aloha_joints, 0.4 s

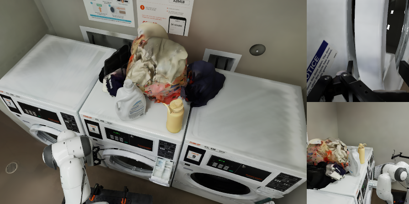R joints 18 45 14 -127 -91 117 19, 456 108 -423, 45 -66 -60, -88 -23 -42, 72. Camera -42 -334 1077, 57 5 -82, 9 -100 0
[0.322, 0.793, 0.248, -2.216, -1.590, 2.049, 0.339, 0.82]

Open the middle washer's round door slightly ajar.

[0.314, 0.836, 0.225, -2.194, -1.625, 2.064, 0.360, 0.82]
